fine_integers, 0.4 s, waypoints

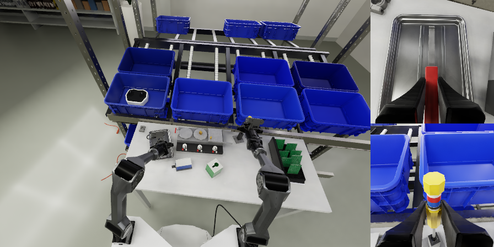R 571 -348 193, 94 -9 -33, -9 -100 0, 20. L 464 183 40, 57 16 -80, 27 -96 -1, 18. Camera -57 22 953, 62 1 -79, 6 -100 3
57114,-34762,19302,25167,-1152,17828,1983,46367,18265,3969,-28751,-3881,-9440,1794

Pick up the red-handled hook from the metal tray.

57096,-34782,16252,25238,-1201,17776,0,46499,18238,1971,-28752,-3869,-9404,0
